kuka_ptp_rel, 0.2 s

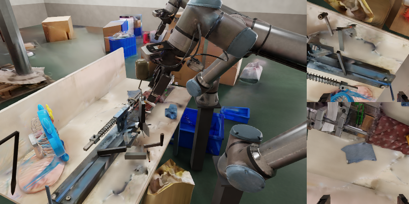R joints 45 -127 109 -94 -70 -40, 373 -367 426, 48 0 -88, 1 100 1, 87. L joints 71 -126 112 -103 -82 -16, 376 361 415, 47 -1 -88, 0 100 -1, 87. Camera 350 918 717, 2 -86 -51, -100 -3 1

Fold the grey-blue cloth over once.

R: PTP_REL {A1 0.52, A2 0.70, A3 -0.07, A4 -0.27, A5 -0.47, A6 -2.01}
